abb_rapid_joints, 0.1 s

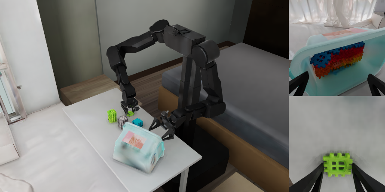R joints -61 26 103 -91 -54 15 65, 351 -83 16, 0 1 -100, 100 0 0, 52. L joints -9 -13 10 111 14 -5 -32, 414 296 139, 94 -1 -33, -2 -100 -2, 99. Camera 1037 1097 1081, -47 -68 -56, -83 56 0
T_ROB_R: MoveAbsJ [-60.7,26.5,103.0,-90.9,-54.0,15.5,65.1], vmax, fine, tool0;
T_ROB_R: g_MoveTo 51.6;
T_ROB_L: MoveAbsJ [-9.3,-12.8,9.8,110.6,14.5,-5.0,-32.5], vmax, fine, tool0;
T_ROB_L: g_MoveTo 99.3;

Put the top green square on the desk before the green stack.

T_ROB_R: MoveAbsJ [-61.3,26.8,102.5,-91.9,-54.5,15.4,66.0], vmax, fine, tool0;
T_ROB_R: g_MoveTo 68.7;
